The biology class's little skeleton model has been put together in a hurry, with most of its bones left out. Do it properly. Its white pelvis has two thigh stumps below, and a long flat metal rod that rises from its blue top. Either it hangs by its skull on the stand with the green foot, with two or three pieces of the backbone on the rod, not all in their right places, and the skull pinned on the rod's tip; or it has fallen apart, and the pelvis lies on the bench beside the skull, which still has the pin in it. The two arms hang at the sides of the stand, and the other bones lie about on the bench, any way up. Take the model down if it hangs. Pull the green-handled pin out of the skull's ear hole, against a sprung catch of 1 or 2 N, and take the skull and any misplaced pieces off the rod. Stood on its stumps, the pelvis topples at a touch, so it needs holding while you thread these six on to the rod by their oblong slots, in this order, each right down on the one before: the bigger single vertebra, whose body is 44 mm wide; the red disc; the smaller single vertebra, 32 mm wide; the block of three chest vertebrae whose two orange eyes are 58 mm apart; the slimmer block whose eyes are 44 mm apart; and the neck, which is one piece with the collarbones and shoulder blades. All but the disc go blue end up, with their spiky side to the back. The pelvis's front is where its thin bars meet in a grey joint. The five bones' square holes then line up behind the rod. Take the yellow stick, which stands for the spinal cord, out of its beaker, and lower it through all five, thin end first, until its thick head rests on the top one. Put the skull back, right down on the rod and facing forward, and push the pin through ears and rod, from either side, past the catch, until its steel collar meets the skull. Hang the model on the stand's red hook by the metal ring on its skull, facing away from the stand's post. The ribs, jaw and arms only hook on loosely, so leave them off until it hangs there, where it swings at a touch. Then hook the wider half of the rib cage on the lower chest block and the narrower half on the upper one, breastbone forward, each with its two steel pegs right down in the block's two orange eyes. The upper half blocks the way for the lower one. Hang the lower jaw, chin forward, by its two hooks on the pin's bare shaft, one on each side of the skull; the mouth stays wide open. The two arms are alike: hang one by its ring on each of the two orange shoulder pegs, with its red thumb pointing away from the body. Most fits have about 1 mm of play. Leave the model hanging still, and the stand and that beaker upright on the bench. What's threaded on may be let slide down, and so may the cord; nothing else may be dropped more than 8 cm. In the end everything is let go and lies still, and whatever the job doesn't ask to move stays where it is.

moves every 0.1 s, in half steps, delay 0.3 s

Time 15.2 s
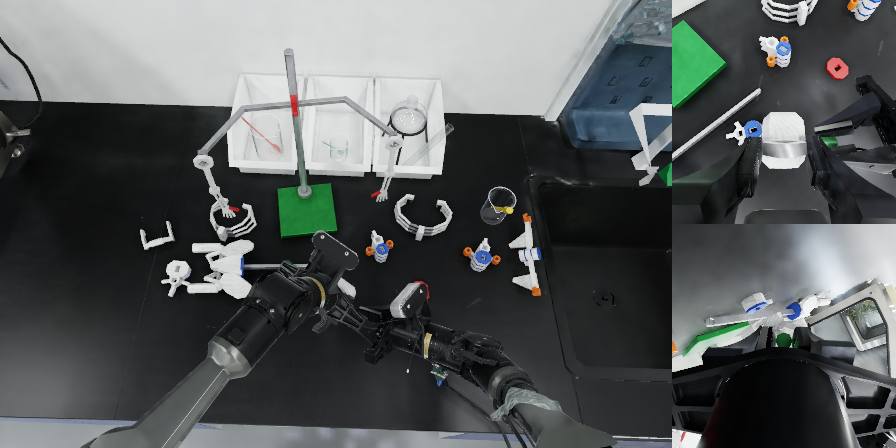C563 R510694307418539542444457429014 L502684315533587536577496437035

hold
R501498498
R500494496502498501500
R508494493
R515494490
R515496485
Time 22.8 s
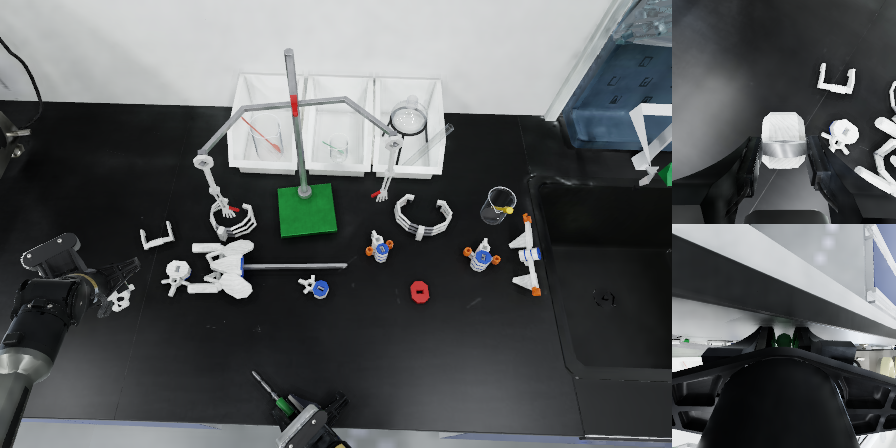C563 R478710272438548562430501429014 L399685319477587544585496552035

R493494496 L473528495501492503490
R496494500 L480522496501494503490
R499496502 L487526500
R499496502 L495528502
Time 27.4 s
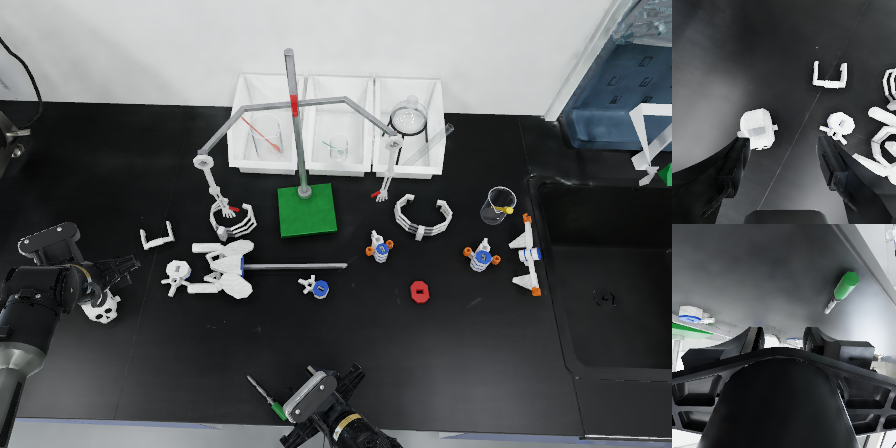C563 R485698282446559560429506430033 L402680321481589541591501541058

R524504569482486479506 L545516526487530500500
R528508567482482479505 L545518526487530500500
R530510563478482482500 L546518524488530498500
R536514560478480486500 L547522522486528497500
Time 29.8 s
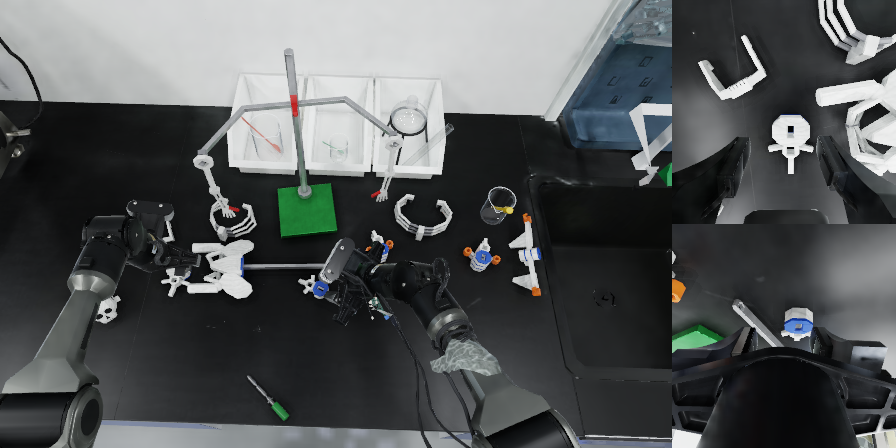C563 R502701325450581530456506411046 L421701336500598522599503488058

R487494477490496506500 L512490490
R491496484494496503500 L508492493
R495496488 L503492495
R497496494 L502492496
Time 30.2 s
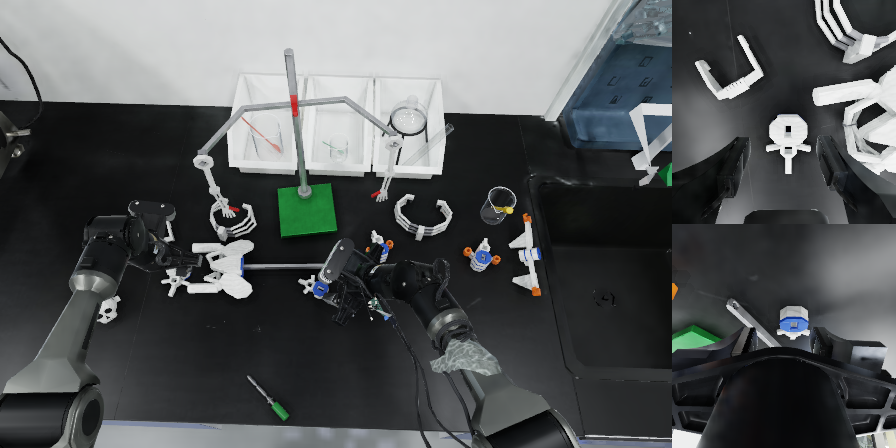C563 R501701324448581528456503410046 L422701335500598521599503487058

R497496496 L501494498
hold
hold
hold
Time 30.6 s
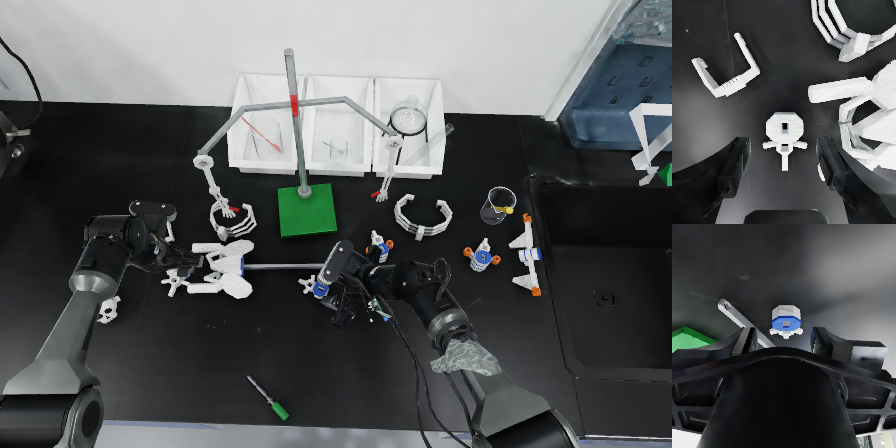C563 R500701323447581526457500410046 L422700335501598521599502487058

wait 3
R487516502 L500520504
R476526503499498502500 L498534508499500497500
R471534507 L498542512
R477530510 L498540512
R481524515 L496540512
R485518519 L496536512
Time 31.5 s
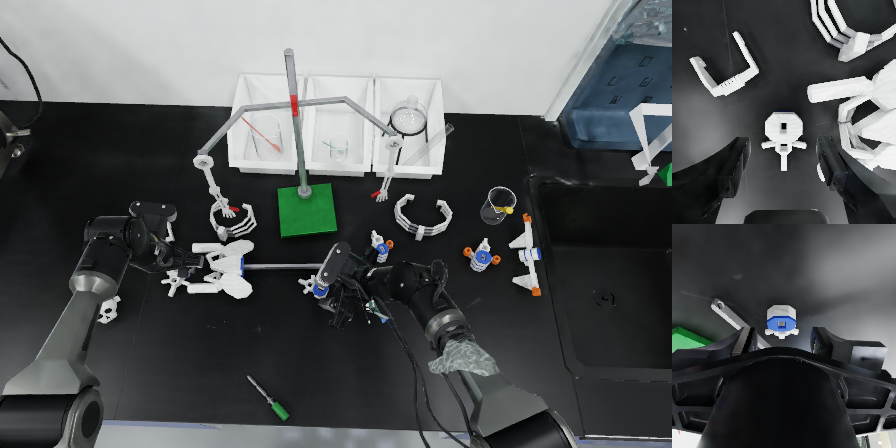C563 R498702321446581524458499409046 L423701335501598521599501488058

R489516521 L496532512
R490516519 L497532510
R489514517 L498530508
R489512517 L498530508
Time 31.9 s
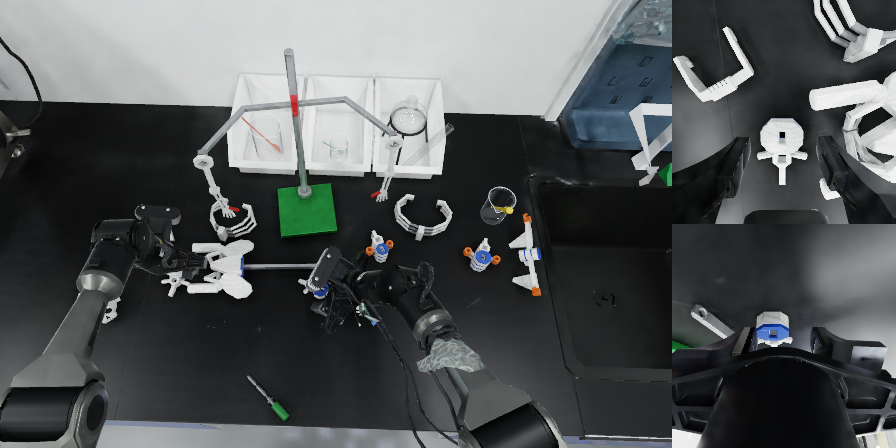C563 R495706321446581523459498409046 L423705336502598520599500488058

R487514516 L498530508
R493510514 L498524508
R495506513 L499518506
R498500512502502501460 L499512506500502500460
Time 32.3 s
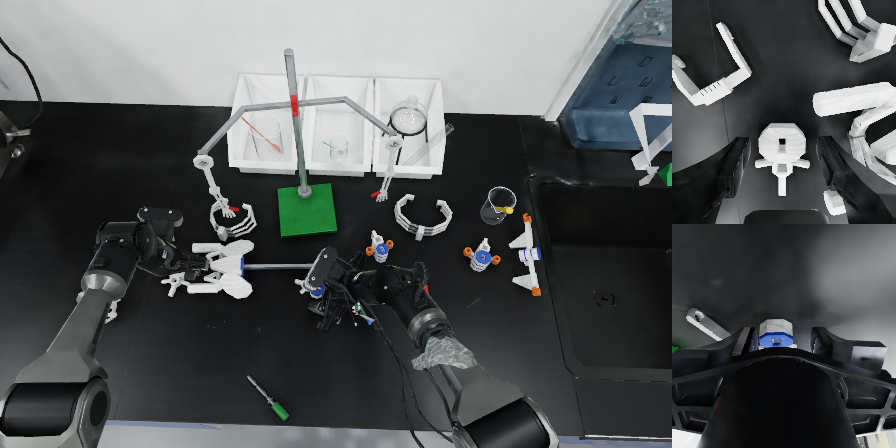C563 R494709322446581523459499409046 L423708336502598520599500488058

R498498512502502501460 L499512506500502500460
R498500512502502501468 L499512506500502500460
R499500511502502501469 L497510505500502500460
R501502507503502499469 L497510505500502500460
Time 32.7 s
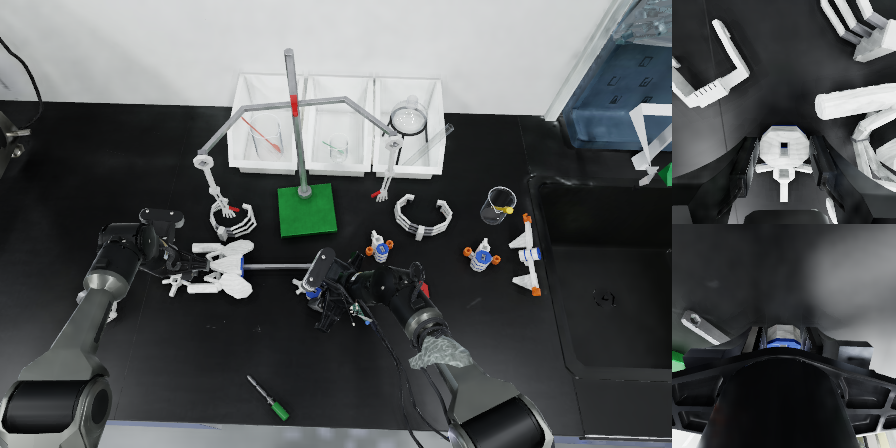C563 R493710323446581523459499409031 L423710336502598520599500488043

R502500505 L498510504
R502500505 L498510504
L497508501
L497508501
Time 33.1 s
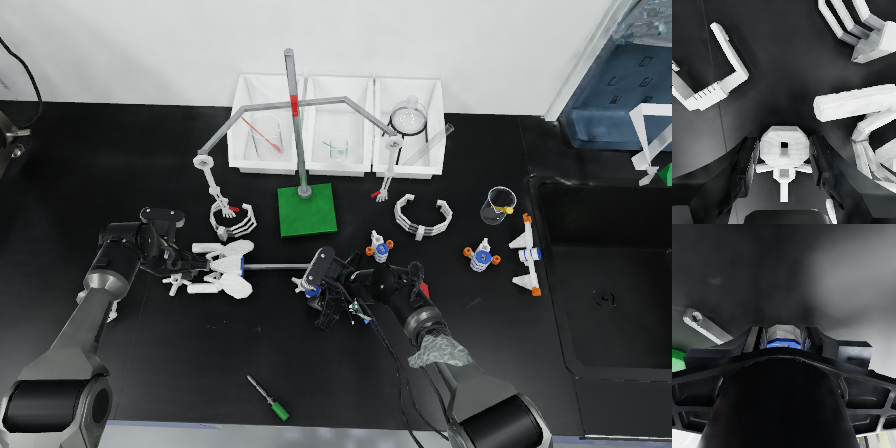C563 R493710324446581524459499409031 L423710337502598520599500487043

L498508499
L498508499
L498506499
L498506499
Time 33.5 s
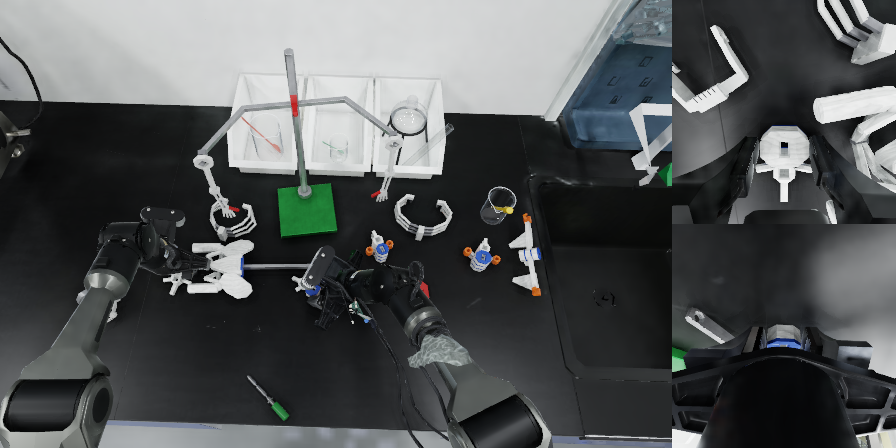C563 R493710324446580525458500409031 L423710337502598521599500487043

L498506499
L498506499
L500506500
L500506500
L500506500
L500506500
L498506499
R500478500 L498484499
R500458500 L498462499
R493440492498508499490 L491438491501510503490
R485426481496518500490 L483412480502520505490
R474440473494530499490 L476404469504534509490
R464460465495538497490 L471400465506542510490
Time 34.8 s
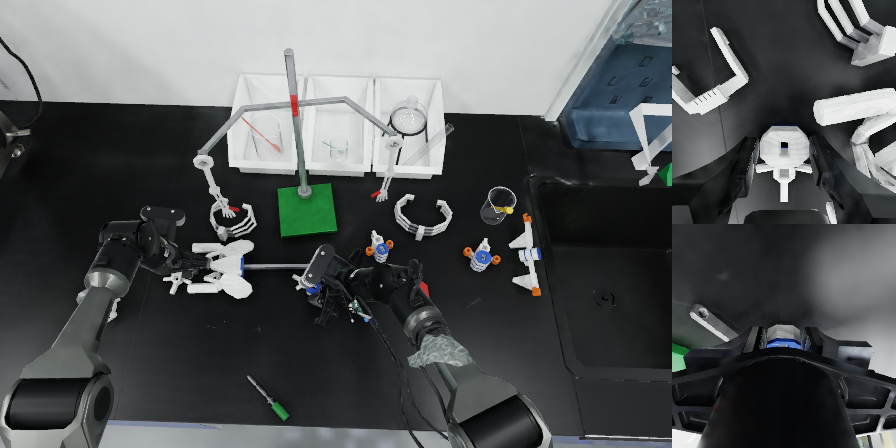C563 R493709325447581525458500409031 L423710338502598520599500487043

R459482458495544497490 L470414457505546512490
R457494457496546500490 L472432449502548513490
R452494459499548502490 L476444447501548512490
R451490460502548505490 L478448448501548512490
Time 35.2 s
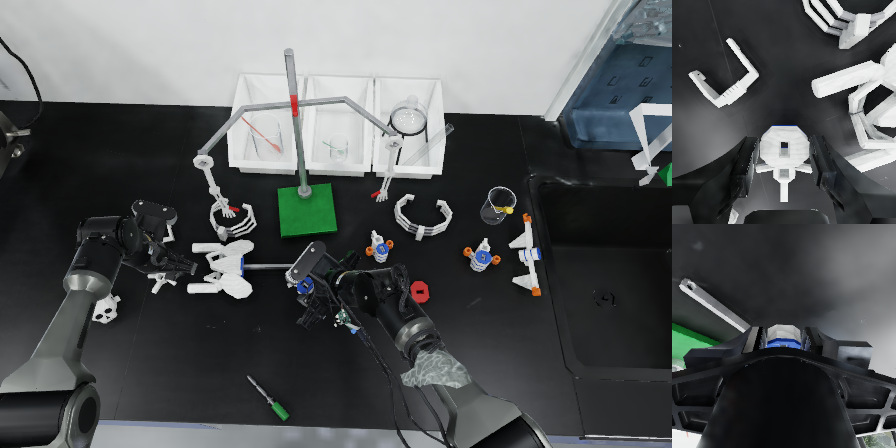C563 R489700321452583530445499416031 L420702335502598520596504472043

R449486464504548505490 L479454446499548511490
R449486464504548505490 L481458442499548511490
R450484471507548504490 L482466441497550510490
R453480478508546502490 L482472439495550509490
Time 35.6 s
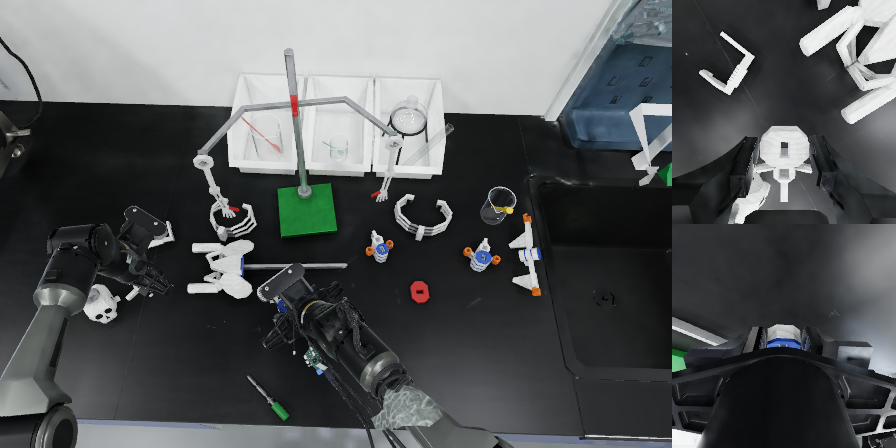C563 R479700310464585538423496436031 L414695327502598519582509444043

R457482482508546502490 L484478435495548506490
R461488484509546500490 L485484433493548505490
R468492483510546498490 L487488430493548505490
R471492482511546497490 L487492430491550504490
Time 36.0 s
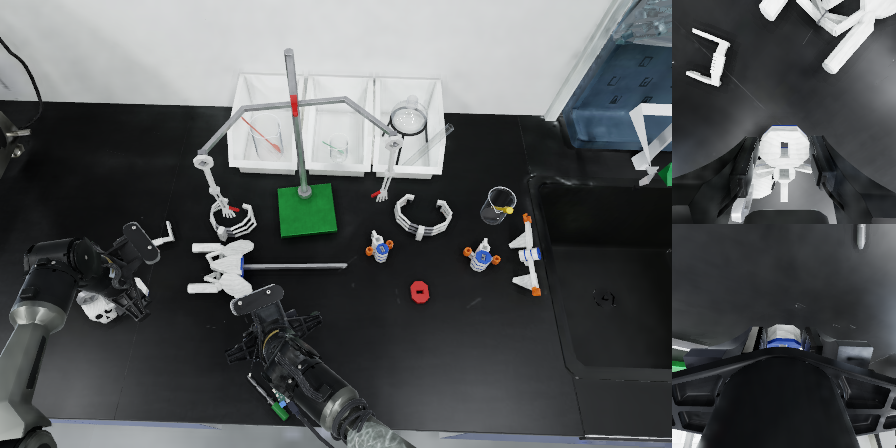C563 R470699303475585547409495460031 L410693319502599516563511423043

R481502481512546495490 L488498428491548504490
R490510481513546493490 L491502427490548502490
R503526490513534489490 L492508426488548501490
R514536503512524486490 L494512425489550499490
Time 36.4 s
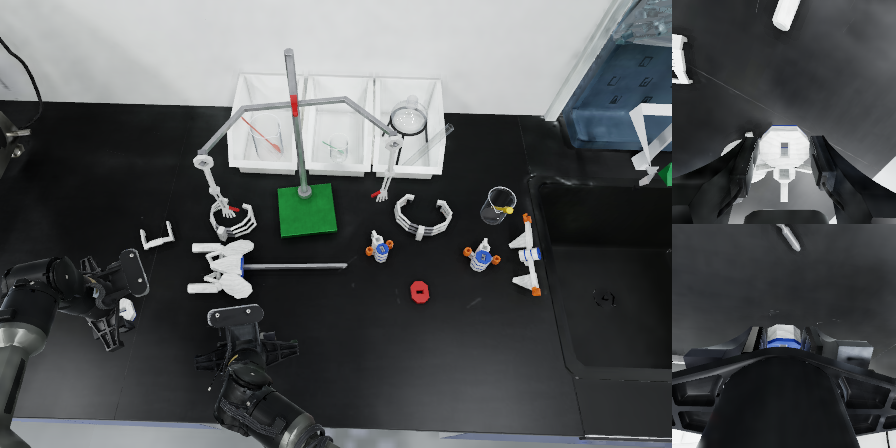C563 R462699297487584552401494485031 L407694309503599511539509409043

R519536515511512488490 L495520423488550496490
R520528522511506488490 L498524427488546496490
R519512524512502490490 L502516445491532495490
R517506523512498490490 L505520460491522495490
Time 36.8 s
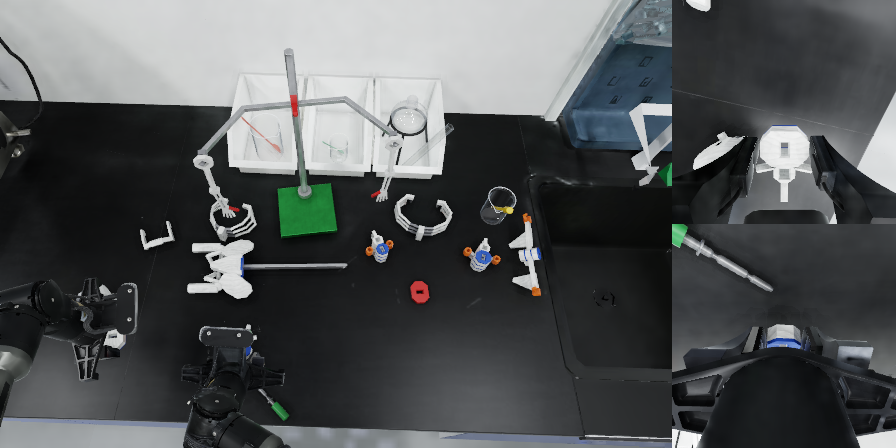C563 R459706292498584554400496503031 L404697298505600505513505401043

R516502522512498490490 L506526467493514496490
R516500522512498490490 L507530470491512495490
R517500520510498489490 L508522472491508495490
R517500520511498488490 L508518480494504495490
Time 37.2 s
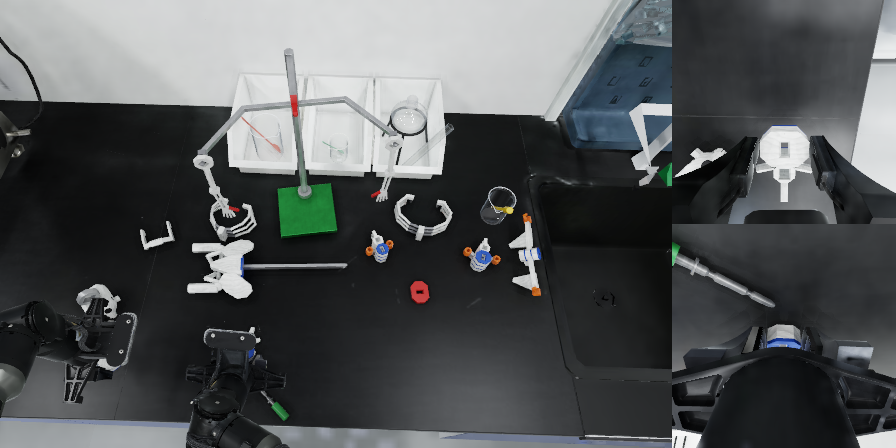C563 R460709292500584554400496506031 L403701291506600502494502400043

R518500521511498488490 L510522481492502494490
R518500521511498488490 L511522483491500495490
R518500521511498488490 L511524483491500495490
R516500517509498491490 L511522483491500495490
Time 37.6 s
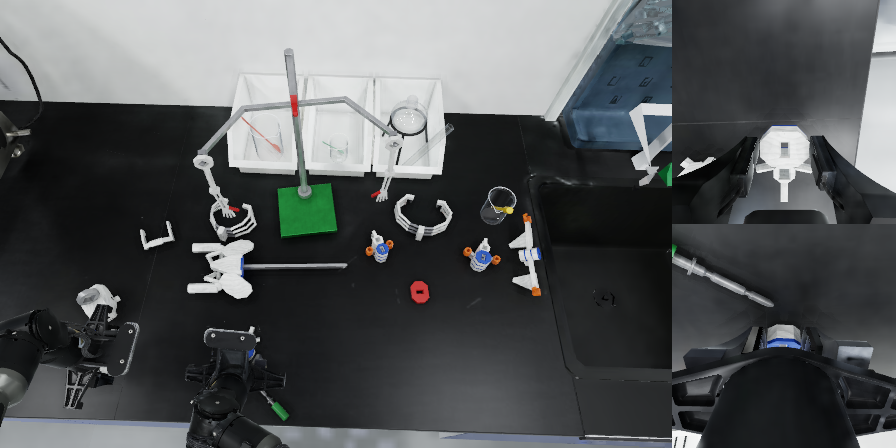C563 R459709292500584554400496506031 L403704290506600502490503401043

R514498512505498494490 L511522483489500494490
R510496507 L511520483489500494490
R506496505 L512514481489500494490
R505496503 L510510481491500495490
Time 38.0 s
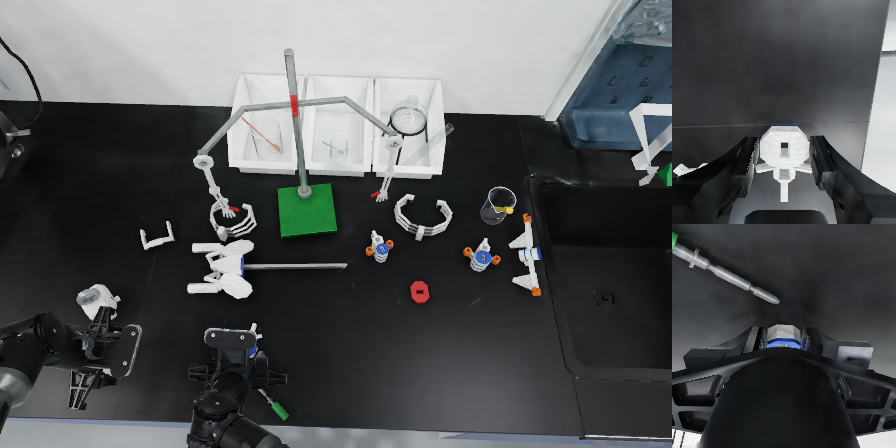C563 R460710294502582557400499505031 L403707290506600503490504401043

R505496503 L510506481491500495490
R504496502 L512506481491500495490
L512504481491500495490
L512504481491500495490
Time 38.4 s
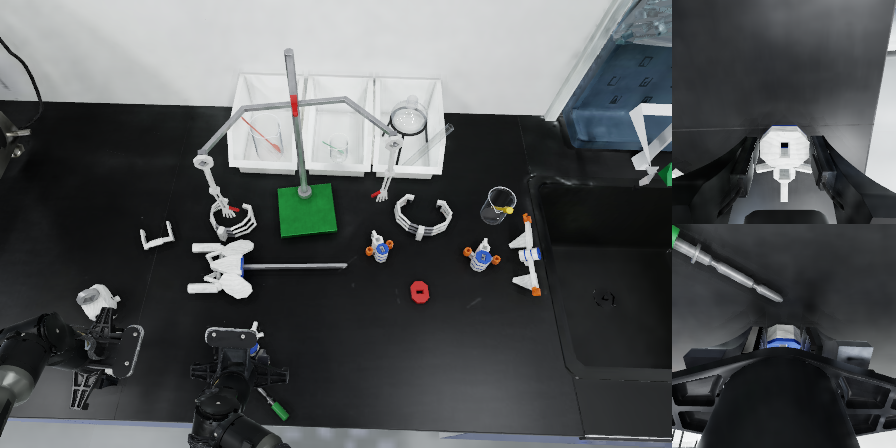C563 R461710295502581558400500504031 L403709290506600503489503401043

L509504482491500495490
L507502486493500496490
L506502489
L503502495
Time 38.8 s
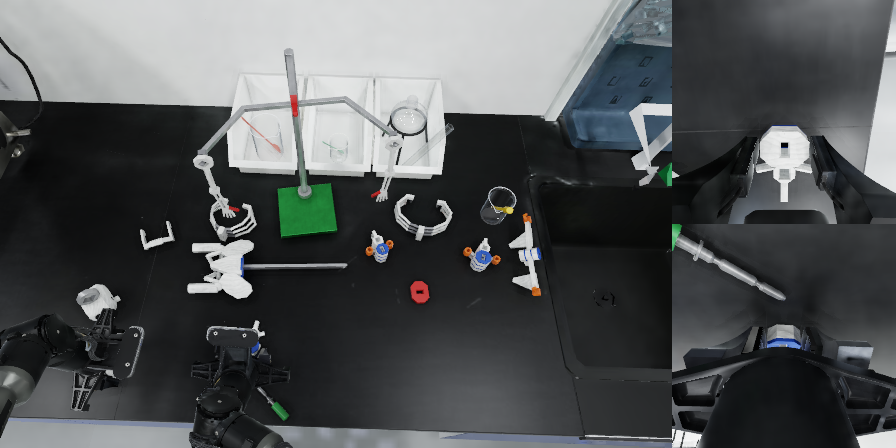C563 R462710295503581558400500504031 L403709289507600502490502401043

hold
hold
hold
hold
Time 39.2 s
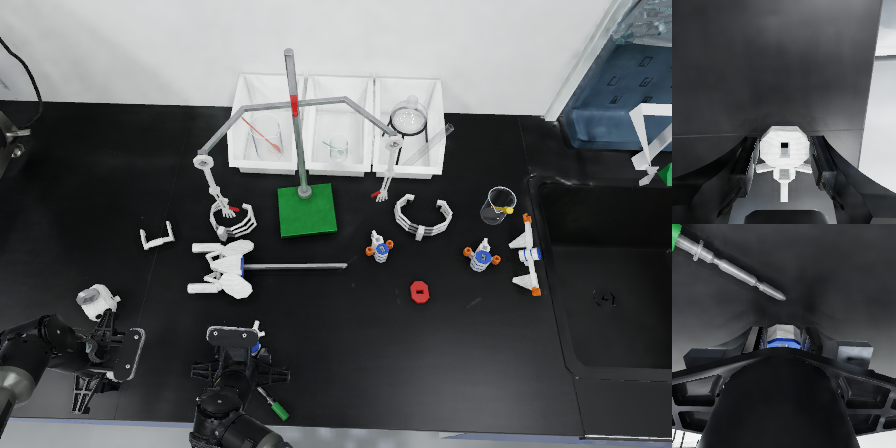C563 R462710295503581558400500504031 L404709288508600499490500401043

hold
R498500499500500500516 L500498500500500500519
R498500499500500500516 L500498500500500500519
R498500499500500500513 L500500500500500500515
L499498502
hold
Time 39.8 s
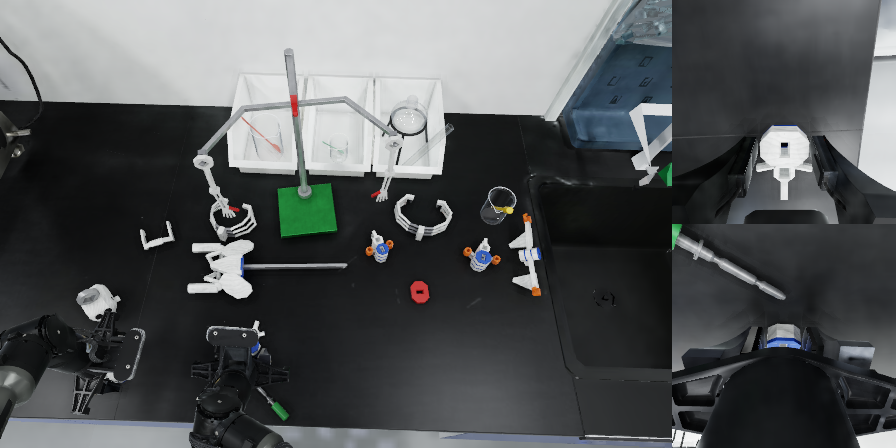C563 R462710295503581558400500504038 L404709288509600499490500401052

hold
hold
hold
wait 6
R499478481 L498472499
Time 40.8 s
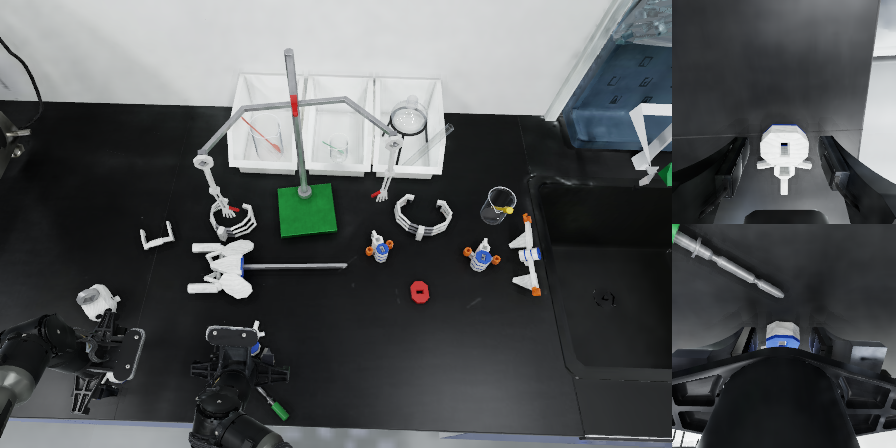C563 R461709295502581558400500504045 L404709288509600499490500401060

R498456465 L496442500
R515432472498506508500 L497426510504488502500
R533420485498510517500 L498420521510478503500
R555438511495518522500 L504440522510468503500
R571458533493522526500 L512460520508464502500
R567476540491522525500 L514474516506466501500
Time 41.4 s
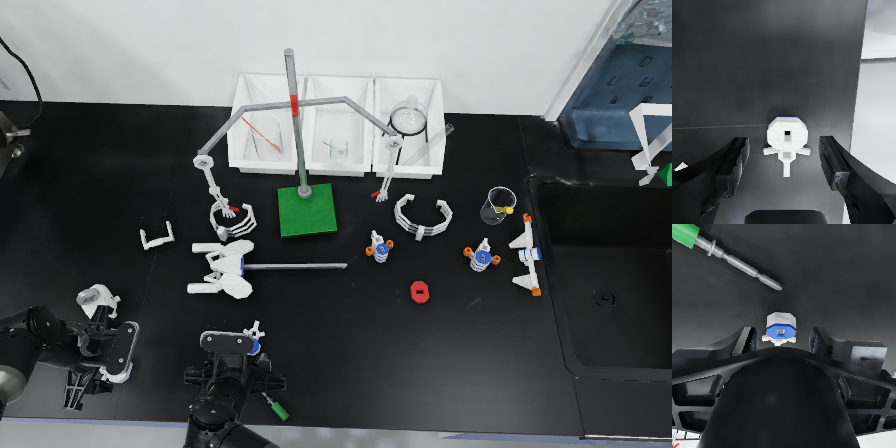C563 R461702291501581558400498505045 L404701289509600499492500400060

R569486541490522527500 L514478516505466498496
R570490539492524528500 L514480516505464498500
R564492534493522526500 L514480516505466498500
R565494532493522526496 L518482516505466498500
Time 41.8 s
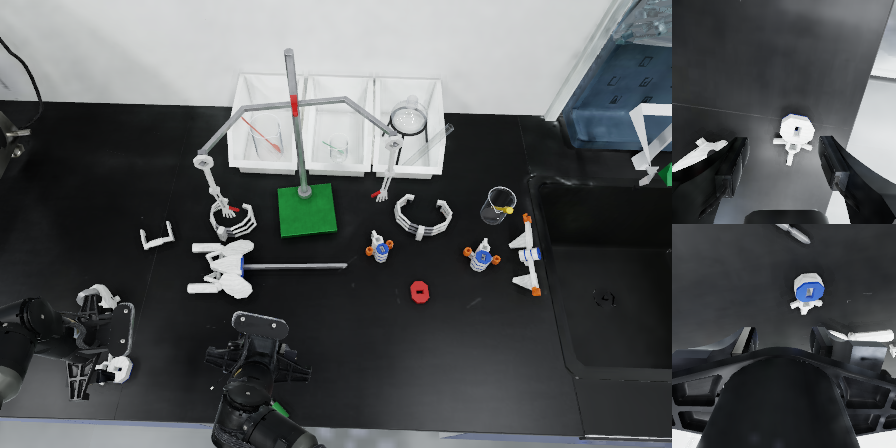C563 R472693295498583556402487516045 L405696292508600503511502401059

R567494531492524528500 L520482517506464497500
R560498527492522528500 L520484517506466497500
R562498528492524528500 L519484519506464497494
R567500528491524529500 L521484520506464497494
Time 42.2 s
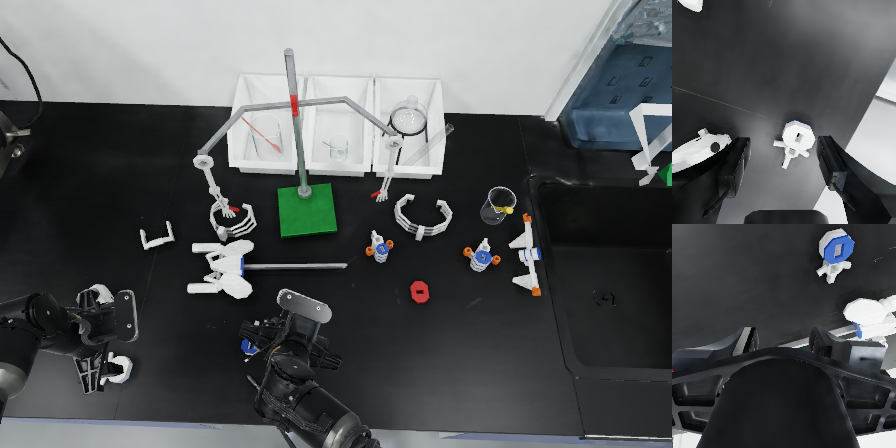C563 R484690300495584553407476529044 L407695294508600505529502404057

R558502524493522526500 L518484521506468497500
R561502525494522529500 L518486521506466497500
R563502526494524529500 L520488522505462496500
R553502523495522527500 L519490519505466496500
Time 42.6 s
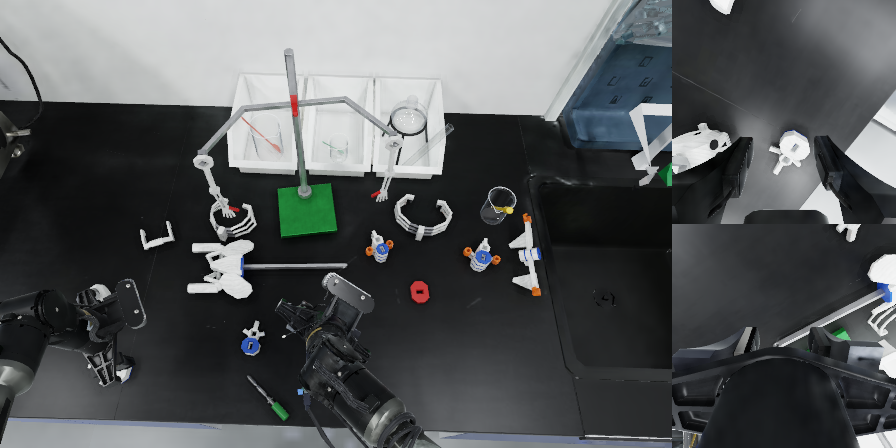C563 R496688305491586551416466543042 L411694296508599506547502412051

R556500527495522527495 L521492520505464494500
R559500529496524529495 L523494521504462493500
R551502527497520528500 L520494522505468496500
R552500530499522529500 L522494523503466495493
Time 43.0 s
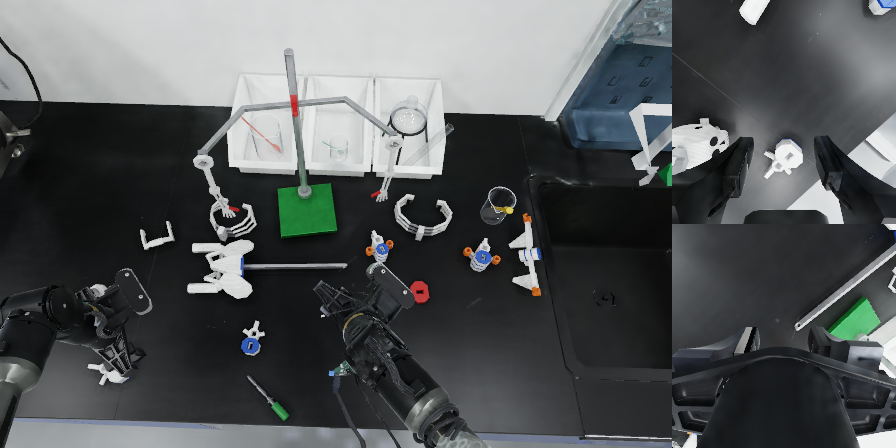C563 R507686308489586550426459554042 L413692298509599508561501421051

R555498533499524529500 L524494524504464493493
R549498532499522527500 L520494522505468494500
R552496534499524527500 L520494522505466494500
R556494539500526530500 L523492526505464494500
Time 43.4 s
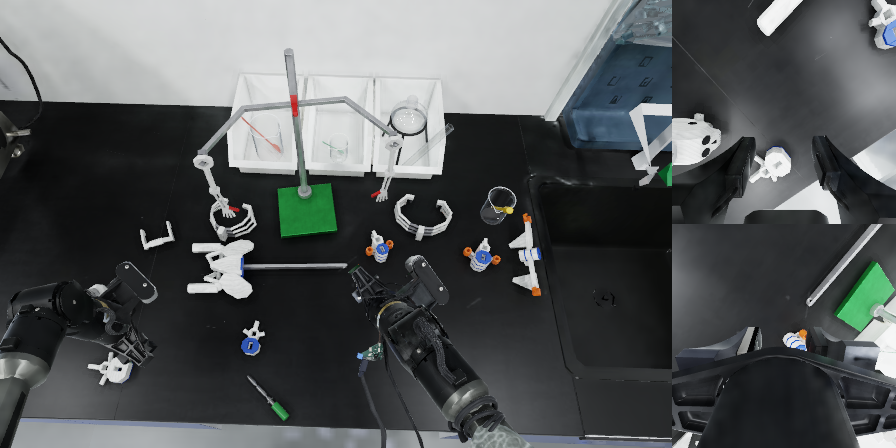C563 R519684312485585550441452565038 L417692299510599509576499435047

R548496537501524528500 L520492526505466494500
R551494540501524528500 L521492529505466494495
R556490543502526530500 L523492530505464494495
R550488542503524529500 L522492527505466494500
